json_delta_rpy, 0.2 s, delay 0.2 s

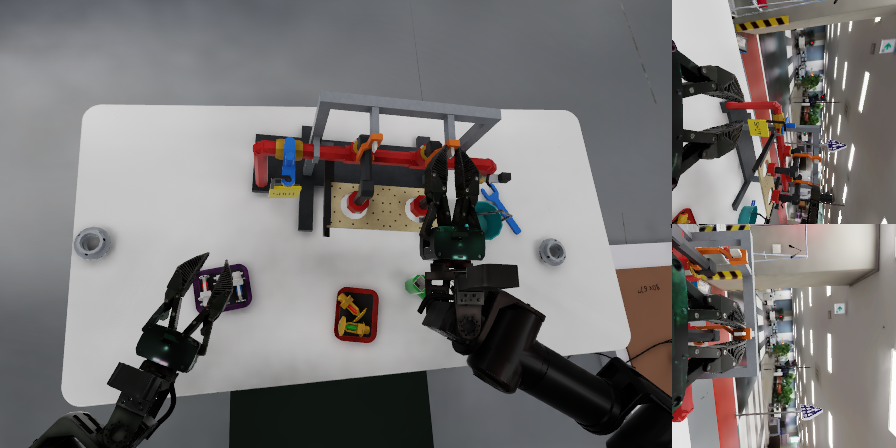R 550 -96 304, 99 -9 13, -8 -99 -5, 16. L 420 267 181, 89 -44 -11, -44 -90 0, 29. Camera 306 191 850, 24 -17 -95, -7 -98 16

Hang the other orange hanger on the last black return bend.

{"right": {"position": {"x": -0.2, "y": 0.4, "z": 0.4}, "rotation": {"roll": 0.0, "pitch": 0.1, "yaw": 0.2}, "grip": 0.31}, "left": {"grip": 0.31}}
